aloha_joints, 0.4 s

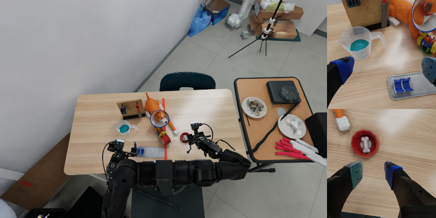R joints 18 62 -54 115 60 -37 -41, 265 -181 146, 49 6 -87, 18 -98 3, 28. L joints 48 -20 -23 123 -26 -18 16, 223 216 202, 86 -18 -47, -21 -98 0, 88. Camera -122 -6 1276, 46 1 -89, -2 -100 -1
[0.843, -0.352, -0.402, 2.147, -0.460, -0.318, 0.287, 0.94, 0.322, 1.084, -0.942, 2.009, 1.049, -0.645, -0.720, 0.30]

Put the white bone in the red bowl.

[0.843, -0.352, -0.402, 2.147, -0.460, -0.318, 0.287, 0.94, -0.141, 1.361, -0.791, 2.160, 1.197, -0.604, -0.029, 0.29]
